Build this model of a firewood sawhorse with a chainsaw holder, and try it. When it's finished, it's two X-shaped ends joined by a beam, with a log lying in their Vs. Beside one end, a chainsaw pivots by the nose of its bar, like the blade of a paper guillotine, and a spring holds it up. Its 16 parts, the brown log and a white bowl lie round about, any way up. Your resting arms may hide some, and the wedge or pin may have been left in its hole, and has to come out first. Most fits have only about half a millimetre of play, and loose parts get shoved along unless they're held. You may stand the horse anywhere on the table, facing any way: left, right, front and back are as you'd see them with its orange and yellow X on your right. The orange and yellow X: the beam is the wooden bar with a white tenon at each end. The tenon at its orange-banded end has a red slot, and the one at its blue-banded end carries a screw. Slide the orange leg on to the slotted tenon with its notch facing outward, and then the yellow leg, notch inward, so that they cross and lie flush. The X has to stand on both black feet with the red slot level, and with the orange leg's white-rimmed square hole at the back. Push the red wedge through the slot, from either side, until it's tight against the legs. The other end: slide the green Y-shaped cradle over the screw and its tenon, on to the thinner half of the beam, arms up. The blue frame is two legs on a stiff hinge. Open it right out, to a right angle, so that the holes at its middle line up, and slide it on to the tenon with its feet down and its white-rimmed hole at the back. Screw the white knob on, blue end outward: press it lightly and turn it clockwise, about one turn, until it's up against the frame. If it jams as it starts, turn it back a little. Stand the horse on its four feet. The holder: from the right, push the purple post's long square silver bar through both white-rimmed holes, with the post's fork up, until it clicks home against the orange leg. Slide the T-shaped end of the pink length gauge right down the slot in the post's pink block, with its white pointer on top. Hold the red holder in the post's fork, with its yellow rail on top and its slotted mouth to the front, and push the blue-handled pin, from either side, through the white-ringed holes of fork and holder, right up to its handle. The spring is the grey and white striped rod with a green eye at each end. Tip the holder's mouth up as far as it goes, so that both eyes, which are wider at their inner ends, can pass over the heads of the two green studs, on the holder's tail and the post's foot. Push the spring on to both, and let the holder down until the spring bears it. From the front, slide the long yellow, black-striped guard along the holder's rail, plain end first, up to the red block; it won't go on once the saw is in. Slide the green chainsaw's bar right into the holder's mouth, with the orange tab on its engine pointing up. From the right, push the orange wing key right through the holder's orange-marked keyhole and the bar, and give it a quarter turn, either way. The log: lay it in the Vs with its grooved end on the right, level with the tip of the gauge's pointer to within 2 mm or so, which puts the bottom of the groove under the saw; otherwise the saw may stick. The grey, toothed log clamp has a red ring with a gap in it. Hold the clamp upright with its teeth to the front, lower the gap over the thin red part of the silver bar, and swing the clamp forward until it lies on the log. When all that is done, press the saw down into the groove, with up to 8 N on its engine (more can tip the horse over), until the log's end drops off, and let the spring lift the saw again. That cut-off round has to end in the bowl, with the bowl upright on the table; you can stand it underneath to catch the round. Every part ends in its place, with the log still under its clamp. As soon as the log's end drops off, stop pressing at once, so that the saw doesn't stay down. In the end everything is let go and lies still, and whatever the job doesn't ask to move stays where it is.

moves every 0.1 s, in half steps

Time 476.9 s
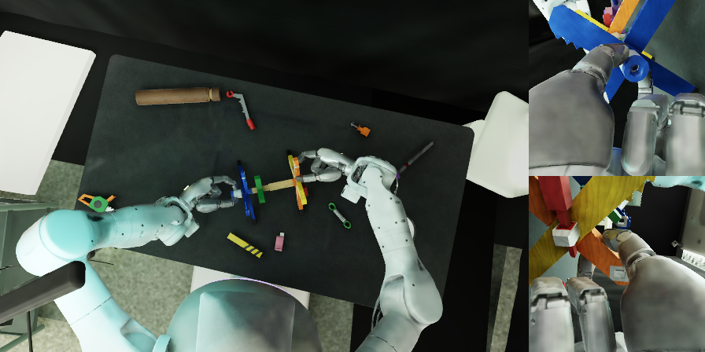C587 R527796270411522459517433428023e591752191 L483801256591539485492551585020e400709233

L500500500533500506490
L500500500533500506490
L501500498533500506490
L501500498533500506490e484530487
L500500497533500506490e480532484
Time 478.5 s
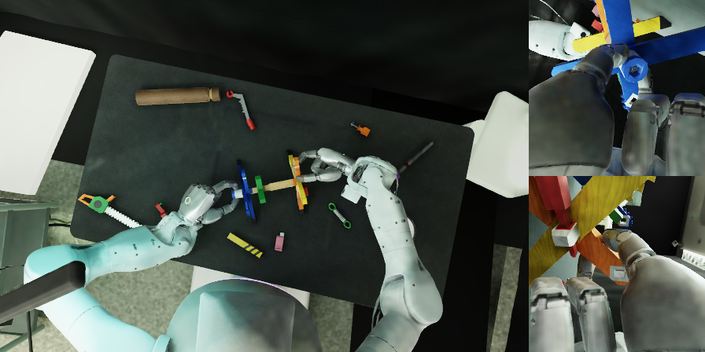C587 R527796270411522459516433428023e591752191 L483800257584551520491476597020e384737209

L498502499529500505490
L500502497529500505490
L501502498531500507490
L501500498531500507490
L500502497515500504490
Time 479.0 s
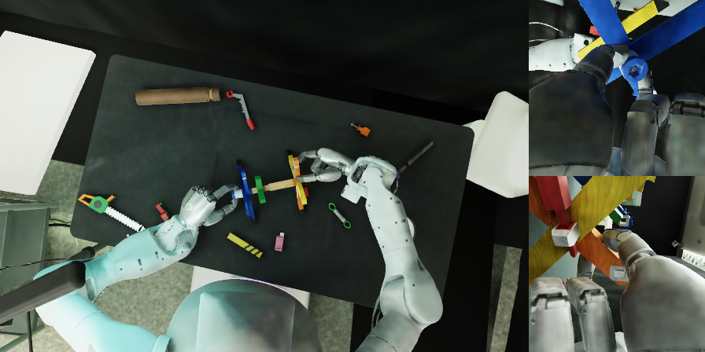C587 R527796270411522459516433428023e591752191 L483800257581548534493451587020e384748198

hold
hold
hold
hold
L500500500500500500524
L500500500500500500524
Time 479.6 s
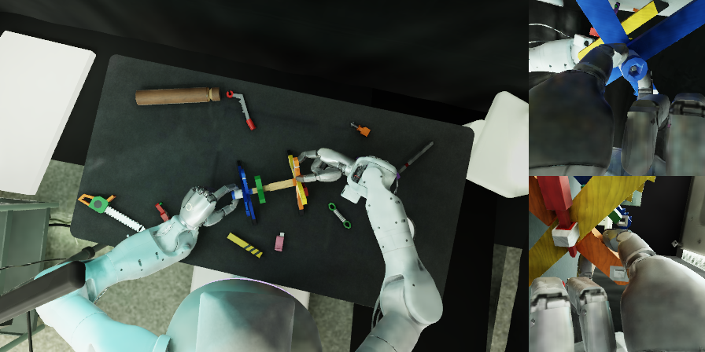C587 R527796270411522459516433428023e591752191 L483800257581548534493450586029e384748198

L500500500500500500515
hold
hold
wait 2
L501500498485500496500
L501500498471500495500
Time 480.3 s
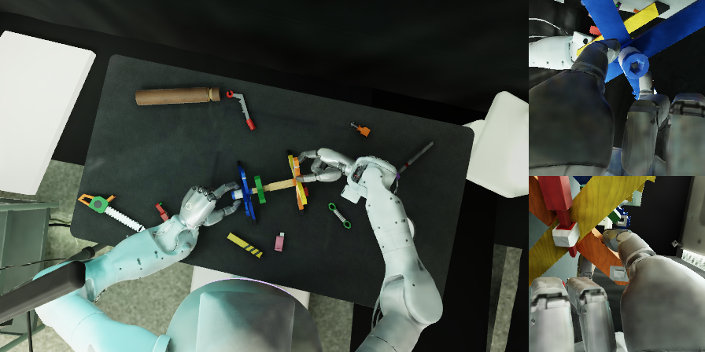C587 R527796270411522459516433428023e591752191 L483800257582549530492458590037e383747198

L500500500468500495500
L498500499468500492500e490496484
L500500497468500492500e491500482
L500502497467500494500
L500498500468500495500
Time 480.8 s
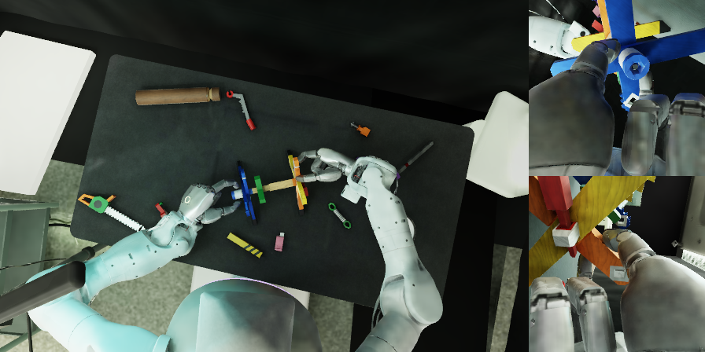C587 R527796270411522459516433428023e591752191 L483801257585551514490489599037e381745196

L500498500469500493500
L500500500468498492500
L501500498467498494500
L500500497467500494500
L500498500469500493500
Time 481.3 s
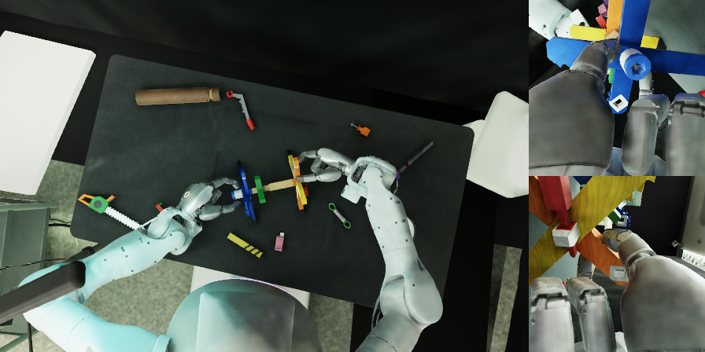C587 R527796270411522459516433428023e591752191 L483801256588548501489518598037e380742197

L500500500469500493500
L500500500467500494500
L500500500467500494500
L500498500469498493500
L498500499468498495500
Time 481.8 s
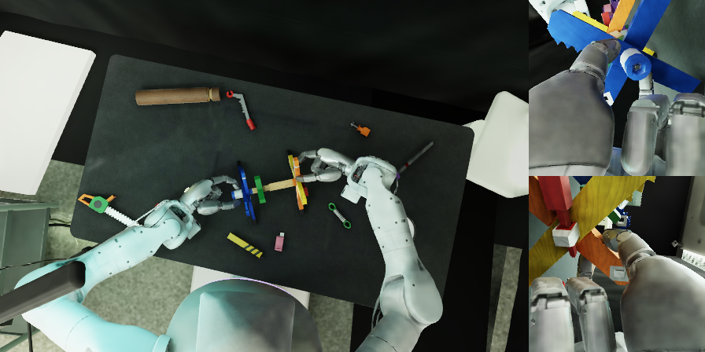C587 R527796270411522459516433428023e591752191 L484801256591539487491551586037e379741198

L498500499467500494500
L500498500468500492500
L500498500468500492500e503492515
L500500500467500494500e503492515
L500500503468500495500
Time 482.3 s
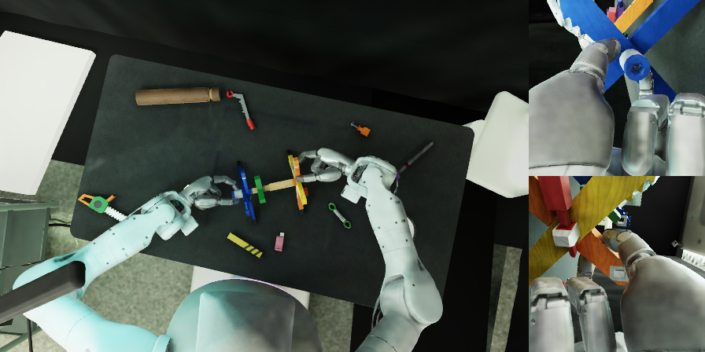C587 R527796270411522459516433428023e591752191 L483801256593527476495576565037e380740200

L502498501469500493500
L501498498468498492500
L501500498467498494500
L500500500468500495500
L500498500468500492500
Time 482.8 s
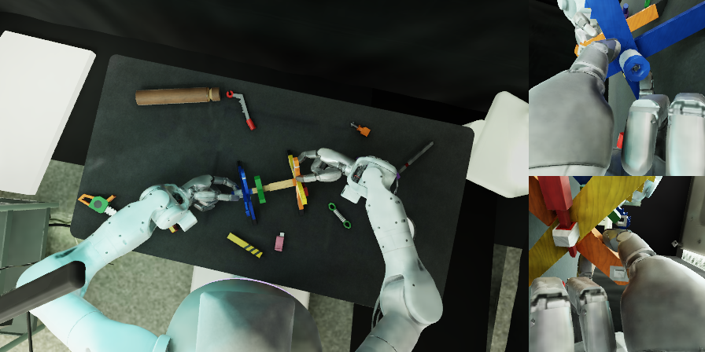C587 R527796270411522459516433428023e591752191 L483800256595514472498591541037e381741202

L500498500468500492500
L503498500469500493500e510492523
L503498500468500492500e509488527
L499498502467500494500
L500500500468500495500
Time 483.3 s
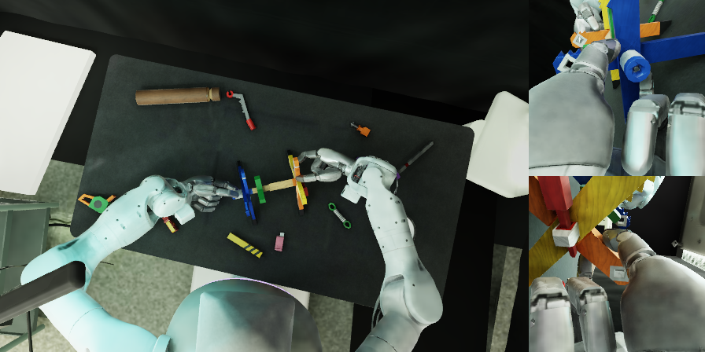C587 R527796270411522459516433428023e591752191 L483800256595498470505599510037e384740207

L503500500469500493500
L503498500468500492500e513490526
L500498500468500492500e514480534
L499498502469500493500
L500500500467500494500
